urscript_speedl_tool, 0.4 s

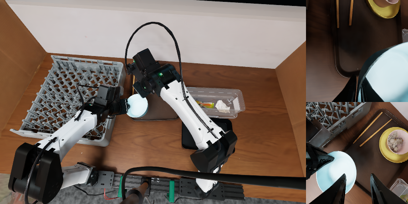R -39 573 370, -28 86 43, 74 -8 66, 32. L -120 714 343, 43 78 45, 89 -46 -5, 6. Camera 849, 1 89 46, 100 -1 0

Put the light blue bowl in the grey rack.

speedl(in_tool([0.005, 0.044, 0.046, -0.17, -0.22, 0.63]), a=5) # right
rq_move(165) # right
speedl(in_tool([0.116, -0.172, -0.092, 0.24, -0.02, 0.05]), a=5) # left
rq_move(255) # left
